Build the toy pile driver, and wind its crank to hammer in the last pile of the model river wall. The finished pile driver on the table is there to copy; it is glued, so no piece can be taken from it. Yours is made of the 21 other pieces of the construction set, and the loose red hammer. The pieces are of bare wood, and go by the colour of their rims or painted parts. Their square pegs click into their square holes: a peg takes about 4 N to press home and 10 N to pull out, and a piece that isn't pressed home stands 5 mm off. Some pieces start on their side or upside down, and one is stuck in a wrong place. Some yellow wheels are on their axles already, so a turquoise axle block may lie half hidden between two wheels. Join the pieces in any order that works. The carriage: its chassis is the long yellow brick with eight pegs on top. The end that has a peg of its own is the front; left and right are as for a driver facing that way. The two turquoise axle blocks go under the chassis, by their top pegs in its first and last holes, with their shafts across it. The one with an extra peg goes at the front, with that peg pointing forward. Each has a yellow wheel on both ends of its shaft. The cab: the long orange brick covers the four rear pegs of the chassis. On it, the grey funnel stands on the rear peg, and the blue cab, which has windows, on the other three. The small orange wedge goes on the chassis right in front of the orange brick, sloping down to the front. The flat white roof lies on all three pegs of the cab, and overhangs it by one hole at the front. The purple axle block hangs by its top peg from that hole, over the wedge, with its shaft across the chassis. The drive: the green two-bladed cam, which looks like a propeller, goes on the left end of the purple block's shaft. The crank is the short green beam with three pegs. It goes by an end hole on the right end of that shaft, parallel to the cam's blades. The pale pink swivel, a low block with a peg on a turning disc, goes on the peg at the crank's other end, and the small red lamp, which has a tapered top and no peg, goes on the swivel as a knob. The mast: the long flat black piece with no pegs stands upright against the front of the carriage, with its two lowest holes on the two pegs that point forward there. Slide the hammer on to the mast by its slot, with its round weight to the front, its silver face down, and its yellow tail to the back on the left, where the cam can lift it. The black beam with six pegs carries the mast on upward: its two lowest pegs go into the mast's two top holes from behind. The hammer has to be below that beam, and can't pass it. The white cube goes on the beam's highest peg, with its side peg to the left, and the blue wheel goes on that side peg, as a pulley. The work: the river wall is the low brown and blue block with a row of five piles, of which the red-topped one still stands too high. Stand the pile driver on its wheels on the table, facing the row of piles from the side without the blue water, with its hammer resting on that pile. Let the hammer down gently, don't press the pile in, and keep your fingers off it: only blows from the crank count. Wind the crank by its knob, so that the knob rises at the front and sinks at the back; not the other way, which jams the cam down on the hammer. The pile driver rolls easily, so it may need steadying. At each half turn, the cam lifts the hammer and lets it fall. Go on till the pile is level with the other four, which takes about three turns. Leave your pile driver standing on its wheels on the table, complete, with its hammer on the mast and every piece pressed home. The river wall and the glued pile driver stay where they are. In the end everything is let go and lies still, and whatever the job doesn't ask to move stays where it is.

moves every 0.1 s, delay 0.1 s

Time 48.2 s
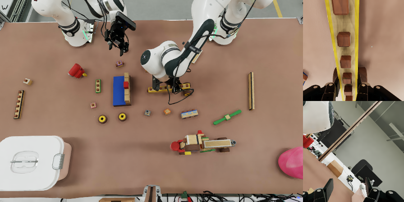C569 R446664383503490401431428505064e385566459 L536719358557582497502502600033e577591414

L500500501500500500533
L500500501500500500533
L500500501500500500524
L500500501500500500512
